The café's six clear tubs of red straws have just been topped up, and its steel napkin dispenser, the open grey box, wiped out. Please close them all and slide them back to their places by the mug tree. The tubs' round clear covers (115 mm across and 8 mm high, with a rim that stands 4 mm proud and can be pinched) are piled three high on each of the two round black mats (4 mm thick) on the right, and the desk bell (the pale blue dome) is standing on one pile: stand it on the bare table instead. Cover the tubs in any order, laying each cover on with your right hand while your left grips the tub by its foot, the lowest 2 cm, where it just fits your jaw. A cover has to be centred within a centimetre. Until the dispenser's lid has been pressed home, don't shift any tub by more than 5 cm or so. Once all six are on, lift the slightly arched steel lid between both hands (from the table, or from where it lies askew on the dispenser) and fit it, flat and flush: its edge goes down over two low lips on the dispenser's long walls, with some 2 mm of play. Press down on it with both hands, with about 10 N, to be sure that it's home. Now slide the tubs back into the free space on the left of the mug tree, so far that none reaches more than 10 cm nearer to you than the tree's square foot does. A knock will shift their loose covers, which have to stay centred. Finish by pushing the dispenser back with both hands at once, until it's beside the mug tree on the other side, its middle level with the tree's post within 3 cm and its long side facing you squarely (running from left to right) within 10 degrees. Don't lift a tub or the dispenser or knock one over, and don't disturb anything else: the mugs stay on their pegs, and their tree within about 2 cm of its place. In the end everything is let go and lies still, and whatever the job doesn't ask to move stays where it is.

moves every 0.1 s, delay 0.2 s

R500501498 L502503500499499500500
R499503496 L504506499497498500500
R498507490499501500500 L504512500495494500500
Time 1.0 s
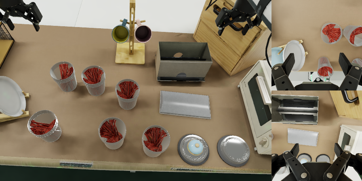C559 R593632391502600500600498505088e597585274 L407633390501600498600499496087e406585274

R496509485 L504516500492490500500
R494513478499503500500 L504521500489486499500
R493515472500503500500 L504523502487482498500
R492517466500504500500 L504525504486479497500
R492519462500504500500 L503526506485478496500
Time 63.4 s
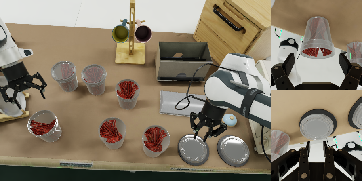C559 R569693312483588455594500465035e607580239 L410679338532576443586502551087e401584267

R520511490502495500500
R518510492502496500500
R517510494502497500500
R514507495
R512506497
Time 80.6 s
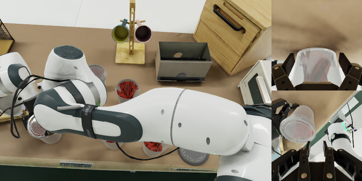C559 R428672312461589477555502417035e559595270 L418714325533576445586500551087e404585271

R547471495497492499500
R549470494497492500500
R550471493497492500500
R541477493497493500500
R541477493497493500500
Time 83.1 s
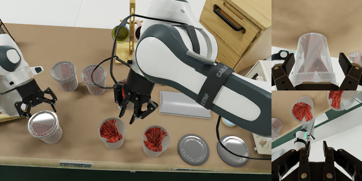C559 R499643310474589462583500445035e594580245 L415697334535577447586496551087e402584268

R531500497500495499500 L494456506500500505500
R532502498500495499500 L502456505503500507500
R533504498500494499500 L510456505505499509500
R530504497500495499500 L512461503505499509500
R531507497500494499500 L520465502508499511500
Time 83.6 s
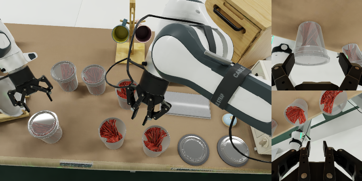C559 R508644309476589460586500449035e598579242 L416682338535579450585495553087e399583262

R532509497500494499500 L525470502510499512500
R529508497500495499500 L522478503510498512500
R531511497500495499500 L526485504511498512500
R534513497500494499500 L529491504513497513500
R537516497500493499500 L531496504513497513500
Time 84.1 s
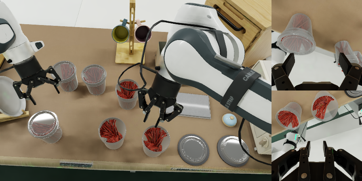C559 R518648309478589459589501454035e600580239 L427670340528587460585497553087e396582252

R539517498499493499500 L533499504513497513500
R539518498499493499500 L532501504513497512500
R539517498500493499500 L530503506513497512500
R539517497500493499500 L529503506513497512500
R539517497500493499500 L529503507513496512500
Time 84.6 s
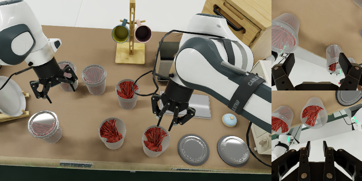C559 R529656309481589457592500460035e603580237 L442668341518595476584498555087e395583244

R539517498500493500500 L530503508513496512500
R539517498501493500500 L530503508513497512500
R538517499501493500500e502502487 L531502509513497512500
R537517500501493500500e501502488 L531502510512497512500
R537518501501493500500 L531502511512496512500
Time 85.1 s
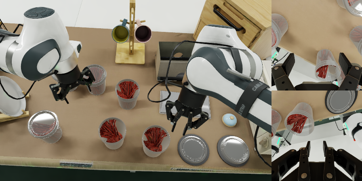C559 R543664308485588455595499468035e605580234 L456668342507599492582499557087e397583242

R536518501502493500500 L532503513512496512500
R536519502502494500500 L533504515512497512500
R536518502502494500500 L535503516512497512500
R536518502502494500500 L536502518512497512500
R536518502502494500500 L537501519512496512500
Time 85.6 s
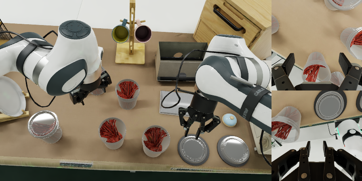C559 R556672307489588453597500476035e606581232 L469669342496600507581499559087e401582242

R536518503502493500500 L538501519512496512500
R536518503502493500500 L540501519512496511500
R536518503502494500500 L540502520512496511500
R537518503502494500500 L540503520511496511500
R537518503502494500500 L538507519511496512500
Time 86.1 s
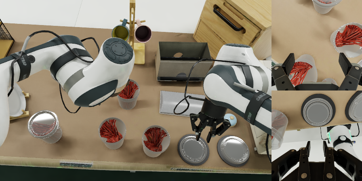C559 R567679307492588453599500483035e607581231 L482669343485596521580499560087e407582246

R537517503502494500500 L537509518510496513500
R537517504502494500500 L535513518510495513500
R537517504502493500500 L535516518511495513500
R539520504502493500500 L533518518511495513500
R540522504501493500500 L532519517510495512500
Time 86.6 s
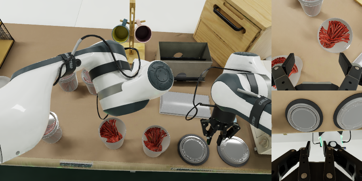C559 R581688306496588453600500491035e608581231 L498671345473589537579498561087e418583256

R539522505501493500500 L529517517509495511500
R534519505501494499500 L524514517508495510500
R527518506501495499500 L517509516507495508500
R522516506500496499500 L511505515505496506500
R518514506500497499500 L507502513504496505500
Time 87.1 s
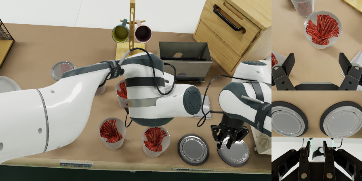C559 R593697305499588453600501499035e608581232 L509678346463581546578500563087e429587265

R515510507 L503499512503496504500
R513509507 L500498511503497504500
R511508507 L499498510503497503500
R511508506 L498499510502497503500
R511507506 L498499509502497503500
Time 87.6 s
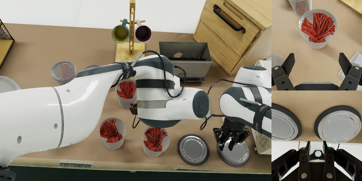C559 R597702305500588453600501502035e608581234 L512680348461579547577500564087e433589269

R510508506 L498499509502497503500
R509508506 L499500508502498503500
R508505506 L500501505
R508503506 L501501503
R508500507
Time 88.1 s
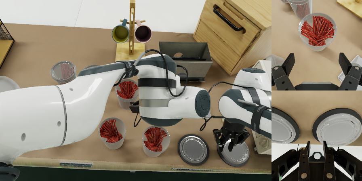C559 R598705305500588453600501502035e607580236 L511679349459577548576500565087e434590270

R508499507
R507499507 L499498499
R507499507 L499499499
R506499506 L498499499
R505498505 L498499499
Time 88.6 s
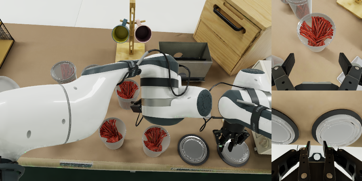C559 R599706305500588453600501502035e607580237 L512680350457577548575501566087e435590271

R502498504 L498499499
R501498503 L498499499
L498499499
L498499499
L498499499
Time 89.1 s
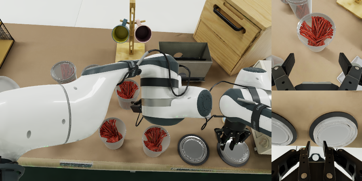C559 R600706307501589454600500502035e607580238 L512680350457577548575501566087e435590271

R499499498 L498499499
R499499498 L498500499
R499499498 L498500499
R500499498 L498501499
R500499498
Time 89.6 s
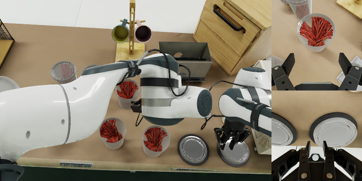C559 R600706307501589454600500503035e606580238 L512679350457577548575501566087e435590271

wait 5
R499503500
R499506499
R499509499
R499512499
R499515499
R498517500
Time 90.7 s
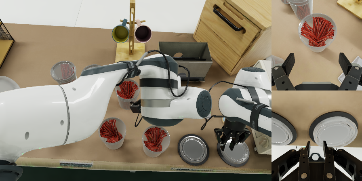C559 R600706306501588453600500503035e606580238 L511679350457576548575501566087e435590270

R498515501
R498513501
R498511502
R497510502
R497509502
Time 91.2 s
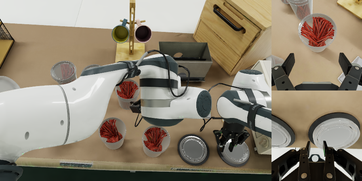C559 R600708306502588452600499503035e606580240 L511679350457576548575501566087e435590270

R497508502502499501465
R497507502502499501465
R497507502502499501466
R497506501501500501483
R498505500501500501490
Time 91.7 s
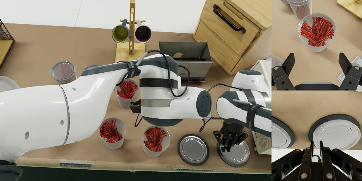C559 R600709306502588453600499503018e605580241 L511679350457577548576501566087e435590270

R498505500501500501490
R498505500501500501490
R498505500
R498505500
R498505500
R498505500
R498505500
R498504500
R498502500
R496497503
R494493505501501500490
R487484512501503500490
R481475519501504500490
R474468525500507500490
R470463527499508500490
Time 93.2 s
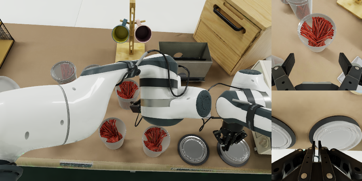C559 R600709307502588453600499504010e605580241 L511679350458577548576501566087e435590270

R471465525498508500490
R470467527497509500490
R469469528497509499490
R468470530497509499490
R473475524496508499490
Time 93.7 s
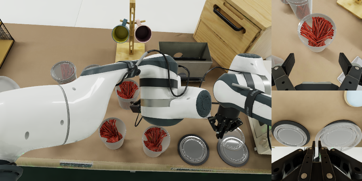C559 R591698318498590456600501496010e604580243 L511679350458577548576501566087e435590270

R472475524496508499490
R471474525496508499490
R468470529496509499490
R473474524497508499490
R473474525497508499490
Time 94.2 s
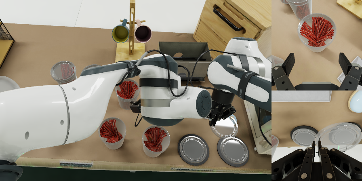C559 R583690328495590457599501489010e601580249 L511679350458577548576501565087e435590270

R471473525496508499490
R468470528496509500490
R473474524496508500490
R472474525496508499491
R471473526496508499491
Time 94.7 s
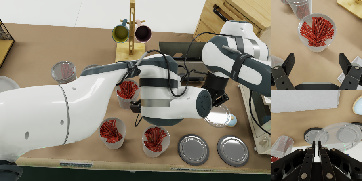C559 R574681338491590457598501481010e598580256 L511679350457577548576501565087e435590270

R467470529497508499491
R472474524497507499491
R471474525497507499491
R469474526496508499491
R467473527496509500491
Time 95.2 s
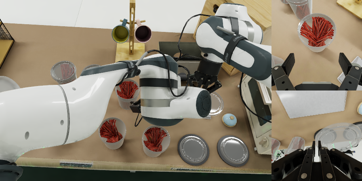C559 R566673347488590458597501474010e594582263 L511679350457577548576501565087e435590270

R464474529496509499491 L500494500
R461476530496509499491 L500488500
R467481524497507499491 L500486500
R466485522497507499491 L500481500
R464487521497507499491 L500477500
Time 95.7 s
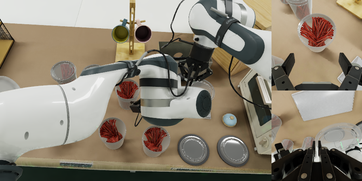C559 R557667356484590459594501466010e591584270 L511679350458577548576501565087e435590270

R461489520496508499491 L499488500
R459491520496507499491 L497500500
R456493521496508499491 L495519501
R454494522497508499491 L494534503
R452494523497508499491 L495545505
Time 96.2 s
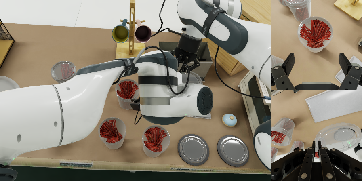C559 R544664366481590460591501459010e586588279 L512675350459577549577500564087e434589269

R461494518497507499491 L497540506
R461494518497507499491 L496540510
R459494519497507499491 L494540513503499499500
R455493521497508499491 L493543514503499499500
R462494516497506499491 L494534512503499500500
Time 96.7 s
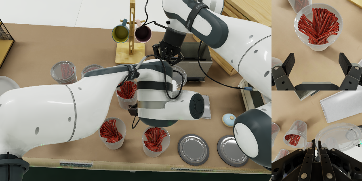C559 R530664374478590462588501452010e580594287 L509690351458578546576503565087e436591273

R463496512497506499491 L494532512503499500500
R464498509497506499491 L495531513504499500500
R462500504497507499491 L494529514504499499500
R460502500497507499491 L492529515504499499500
R459505495497507500491 L491526516503499499500
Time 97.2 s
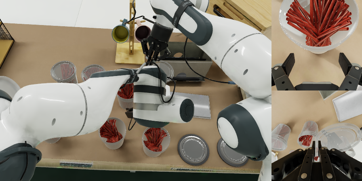C559 R518665380475589463584501446010e576600294 L506703354458578546576503565087e438594277

R458508492498508500491 L490522517503499500500
R458510490499508500491 L491518516503499500500
R459511488499508500491 L492516515503499500500
R460512485499508500491 L495512512503500499500
R461512483498508500491 L497510510503500499500
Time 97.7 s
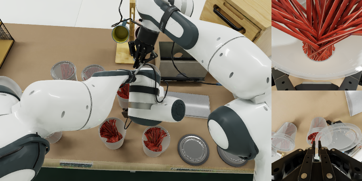C559 R505669379473589464580500440010e571604295 L502712359457578546576503565087e440596280

R472507487498507500491 L499506507503500499500
R476508488498506500491 L500503506504499500500
R479508490498506501491 L500501506504499500500
R480508490498506501491 L500501506504499500500
R482509490498505501491 L500501506503499500500
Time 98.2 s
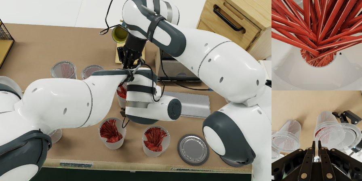C559 R494674376472590466577500436010e568604294 L501714360458578546576503565087e440597282

R484508490498505500491 L499501506503499500500
R485507491498504500491 L499501506503500500500
R487505492498504500491 L500501506503500500500
R489504494498504501491 L500501506503500500500
R490505494498504501491 L499501506
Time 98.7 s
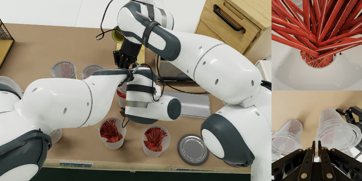C559 R489678375470589466575500434010e567604293 L500714361458578546576502565087e440597282

R491505495498503501491 L499501506
R492504494498503500491 L500502505
R493503495498503500491 L500502504
R493501495 L501502504
R493499495 L501502503
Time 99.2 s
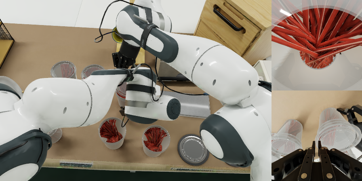C559 R488680374470589466574500433010e566604293 L500714362458577547576502565087e440597282

R493498495 L501501502
R493497495
R495498496
R497498498
hold
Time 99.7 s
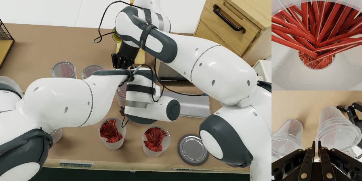C559 R487681373469589466573499432010e566604293 L500715363458577548576501565087e440597282

hold
L501499500500500500460
L501500500500500500460
L501500500500500500460
L500500500500500500460
